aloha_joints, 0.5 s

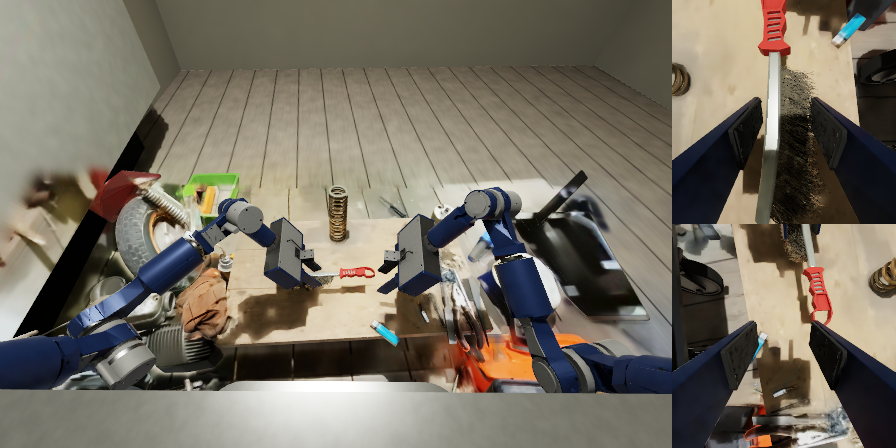R joints -65 87 78 -92 32 105 -61, 493 -121 158, 6 42 -91, 99 -12 1, 49. L joints -120 -96 132 -70 -39 75 48, 541 54 96, 2 -52 -85, -100 -5 0, 43. Torso joints 113. Base. Camera 118 -2 781, 67 0 -74, 1 -100 0
[-2.091, -1.667, 2.297, -1.226, -0.673, 1.302, 0.829, 0.50, -1.137, 1.520, 1.363, -1.604, 0.564, 1.829, -1.072, 0.57, 0.113, 0.000, 0.000, 0.000]

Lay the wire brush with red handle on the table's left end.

[-2.043, -1.506, 2.125, -1.129, -0.688, 1.154, 0.881, 0.00, -1.137, 1.520, 1.363, -1.604, 0.565, 1.830, -1.071, 0.56, 0.113, 0.000, 0.000, 0.004]
